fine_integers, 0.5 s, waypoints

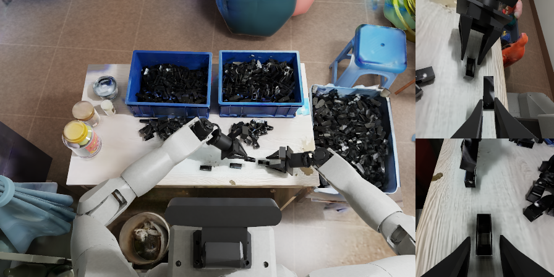R 473 -207 19, 9 86 -50, 99 -10 0, 33. L 474 -102 93, -27 -76 -58, -92 3 39, 13. Camera 59 13 1268, 38 2 -92, 1 -100 -2
47263,-20671,1897,-16811,-15151,-9695,3323,47376,-10240,9315,16873,-14467,4064,1284

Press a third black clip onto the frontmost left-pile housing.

47169,-20564,1500,-16791,-15217,-9658,3432,47378,-10236,9310,16876,-14466,4064,0
